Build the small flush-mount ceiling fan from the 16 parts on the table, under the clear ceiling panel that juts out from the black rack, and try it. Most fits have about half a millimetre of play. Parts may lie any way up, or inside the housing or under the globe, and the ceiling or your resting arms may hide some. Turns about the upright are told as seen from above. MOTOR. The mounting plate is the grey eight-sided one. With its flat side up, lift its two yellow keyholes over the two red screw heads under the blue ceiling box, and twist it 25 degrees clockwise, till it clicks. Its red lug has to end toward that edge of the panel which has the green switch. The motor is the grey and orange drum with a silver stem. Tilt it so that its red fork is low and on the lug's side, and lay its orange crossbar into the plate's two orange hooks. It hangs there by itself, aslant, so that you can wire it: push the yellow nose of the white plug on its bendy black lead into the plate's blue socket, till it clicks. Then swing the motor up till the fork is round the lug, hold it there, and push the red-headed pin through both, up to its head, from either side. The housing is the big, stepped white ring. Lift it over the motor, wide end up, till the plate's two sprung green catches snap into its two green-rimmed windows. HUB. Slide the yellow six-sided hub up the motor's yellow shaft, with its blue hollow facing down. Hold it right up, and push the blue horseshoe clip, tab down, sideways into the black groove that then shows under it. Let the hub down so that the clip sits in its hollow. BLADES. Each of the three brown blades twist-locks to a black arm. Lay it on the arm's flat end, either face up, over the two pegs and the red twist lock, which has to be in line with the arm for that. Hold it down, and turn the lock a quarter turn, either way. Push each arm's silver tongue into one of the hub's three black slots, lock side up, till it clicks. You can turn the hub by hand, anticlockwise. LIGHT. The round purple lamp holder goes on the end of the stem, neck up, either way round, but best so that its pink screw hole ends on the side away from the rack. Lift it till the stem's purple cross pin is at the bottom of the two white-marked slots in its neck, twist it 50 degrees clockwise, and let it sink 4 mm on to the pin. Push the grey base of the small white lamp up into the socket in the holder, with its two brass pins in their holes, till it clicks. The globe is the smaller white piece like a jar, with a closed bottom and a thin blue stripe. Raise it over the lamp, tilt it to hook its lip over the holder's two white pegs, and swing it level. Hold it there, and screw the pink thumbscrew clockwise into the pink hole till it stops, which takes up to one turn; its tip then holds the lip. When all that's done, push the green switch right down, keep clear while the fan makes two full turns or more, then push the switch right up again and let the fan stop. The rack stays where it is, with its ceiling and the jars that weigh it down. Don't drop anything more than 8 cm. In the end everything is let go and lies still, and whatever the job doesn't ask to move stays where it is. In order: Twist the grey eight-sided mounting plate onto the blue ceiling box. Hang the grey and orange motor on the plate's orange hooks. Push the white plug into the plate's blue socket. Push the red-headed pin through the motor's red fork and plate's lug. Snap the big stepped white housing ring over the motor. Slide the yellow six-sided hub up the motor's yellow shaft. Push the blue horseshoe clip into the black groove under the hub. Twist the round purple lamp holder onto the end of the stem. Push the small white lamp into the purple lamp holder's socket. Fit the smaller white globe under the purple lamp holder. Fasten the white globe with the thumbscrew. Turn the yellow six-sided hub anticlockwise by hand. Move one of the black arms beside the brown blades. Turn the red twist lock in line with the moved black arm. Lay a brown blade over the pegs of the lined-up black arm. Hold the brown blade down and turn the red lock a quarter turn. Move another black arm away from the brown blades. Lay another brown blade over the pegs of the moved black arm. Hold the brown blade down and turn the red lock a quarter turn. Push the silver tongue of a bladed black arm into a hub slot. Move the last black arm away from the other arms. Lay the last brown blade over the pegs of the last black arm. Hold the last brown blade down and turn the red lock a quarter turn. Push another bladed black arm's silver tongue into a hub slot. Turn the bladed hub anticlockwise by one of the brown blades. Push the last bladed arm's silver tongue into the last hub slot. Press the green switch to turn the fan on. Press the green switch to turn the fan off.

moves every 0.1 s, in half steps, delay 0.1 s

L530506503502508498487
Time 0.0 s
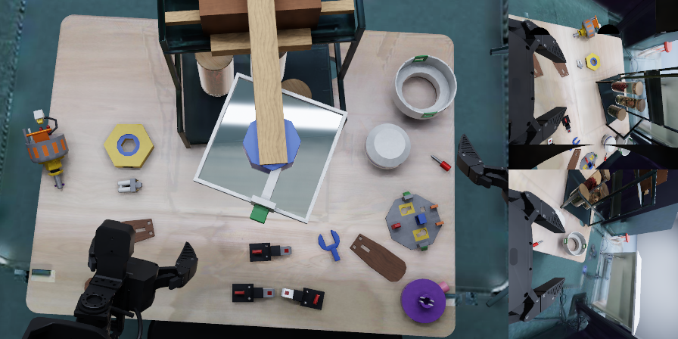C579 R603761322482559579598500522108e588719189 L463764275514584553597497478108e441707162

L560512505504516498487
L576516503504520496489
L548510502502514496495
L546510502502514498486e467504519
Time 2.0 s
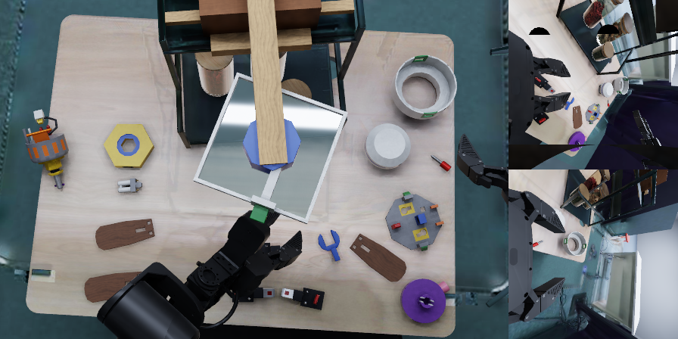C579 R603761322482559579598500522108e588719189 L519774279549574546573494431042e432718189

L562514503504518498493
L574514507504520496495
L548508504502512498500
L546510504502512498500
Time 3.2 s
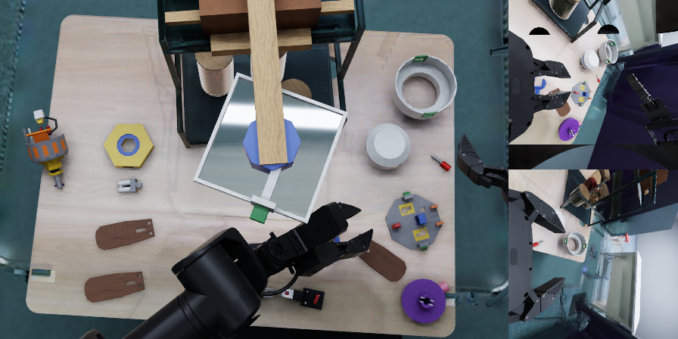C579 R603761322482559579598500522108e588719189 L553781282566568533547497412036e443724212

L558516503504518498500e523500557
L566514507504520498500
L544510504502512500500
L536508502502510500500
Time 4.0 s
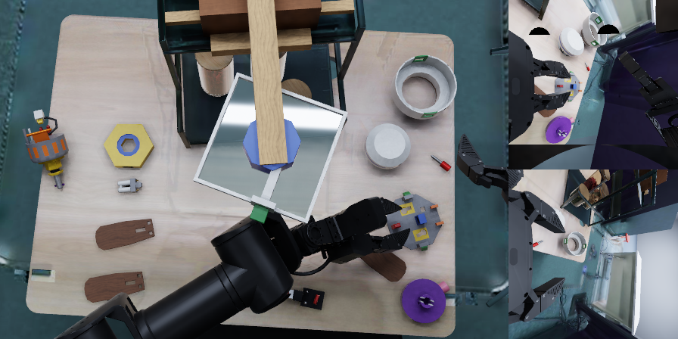C579 R603761322482559579598500522108e588719189 L571784283573564523531499405036e452723225

L516506505
L512508499500504500500
L514502499
L512502501500504500500
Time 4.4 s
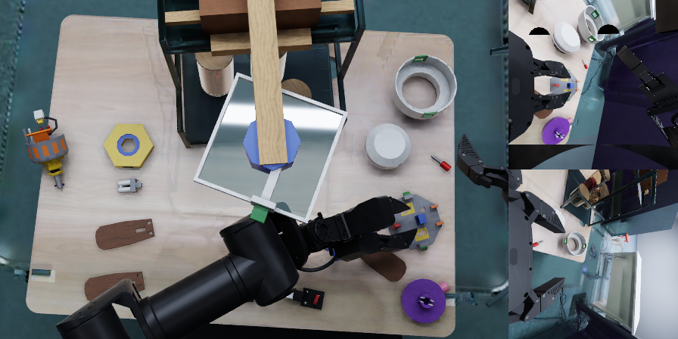C579 R603761322482559579598500522108e588719189 L574785283574564522528500404036e453722229

L512502499e501492524
L512502501502504500500e499492526
L506504502
L500506500
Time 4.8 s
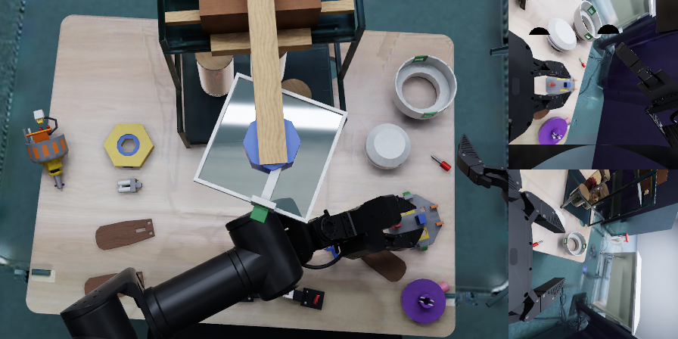C579 R603761322482559579598500522108e588719189 L576785283574564520526500404036e454721233

hold
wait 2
L514516501
L524528505
L522532505
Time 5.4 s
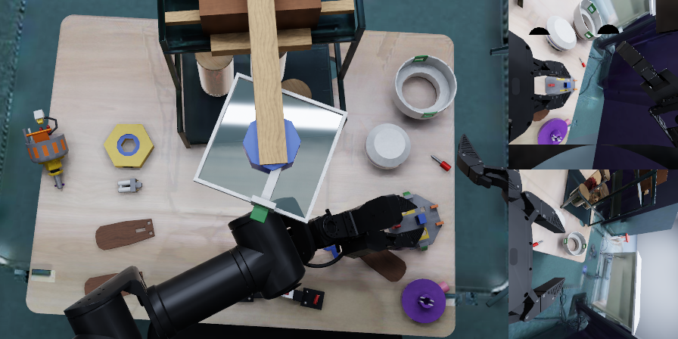C579 R603761322482559579598500522108e588719189 L578787284575564520526500403036e456721234

L516528505
L514522505e519492521
L514516503e513490523
L508514506
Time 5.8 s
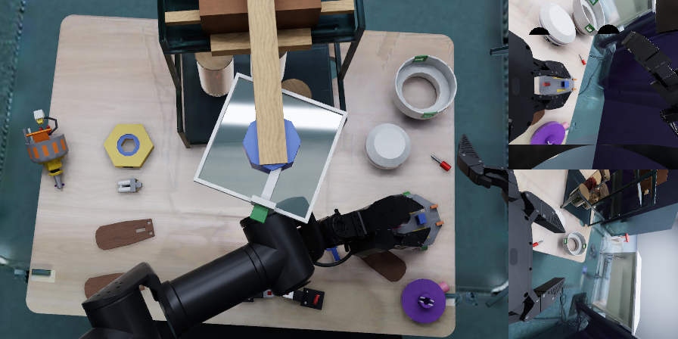C579 R603761322482559579598500522108e588719189 L582792285575564520526500403036e461720236

L508510502
L504506502
L506504502500500500495
L508506502500500500495
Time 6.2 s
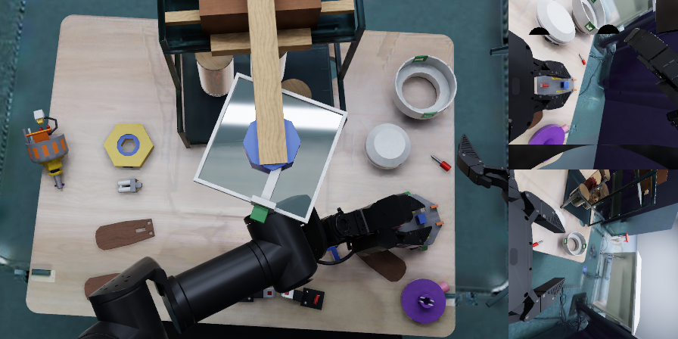C579 R603761322482559579598500522108e588719189 L583794285574564520526500403035e463719238

L510506502e509492520
L508508502e507490522
L502506504
L500504500500502502486
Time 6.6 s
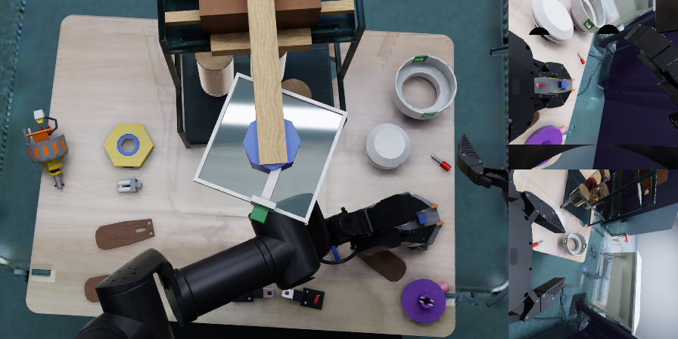C579 R603761322482559579598500522108e588719189 L584795285574564520526500403031e465718240

L502498500500500500486
L502500500500500500489
hold
hold
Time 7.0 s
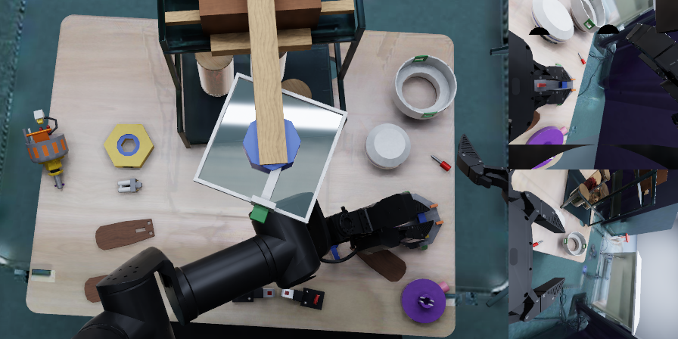C579 R603761322482559579598500522108e588719189 L584795286574564520526500403018e465718240

hold
hold
L500500498500500500489
L500500498500500500489
L500500498500500500490
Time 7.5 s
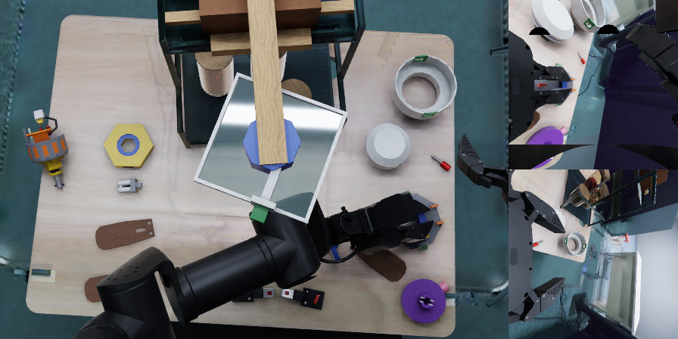C579 R603761322482559579598500522108e588719189 L584795286574564520526500403018e465718240

hold
hold
hold
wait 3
R477470469495496514488 L498474502
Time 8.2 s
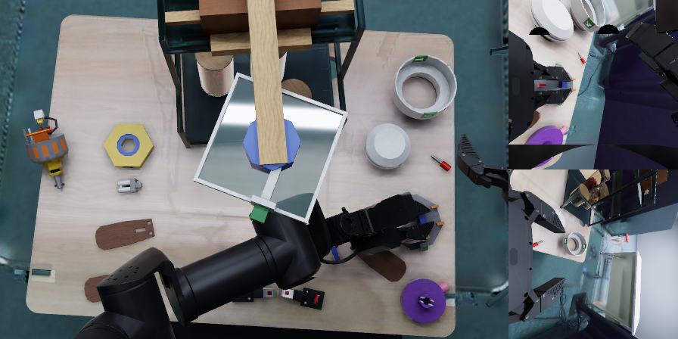C579 R603761322482559579598500522108e588719189 L585795285574564520526500403018e465718240

R453440438489490530488 L498446500
R457432440491492528476e527486469 L498442500494498492490
R470446449493494522481e531486475 L492456500487498489490
R472454451491492518488 L480474499486496491490
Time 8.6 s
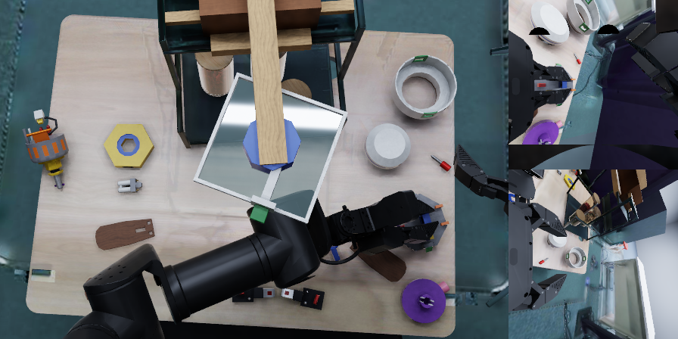C579 R594751312467559574594520526091e590717185 L584787284576563518526496403018e460718241

R483470469495496512500 L488482501492498494490
R479468473497496514500 L486482497488498491490e474496509
R466466459491494520500e514494493 L478480493479496487490e466496505
R464458458491494522500e518494497 L470484499481494489490
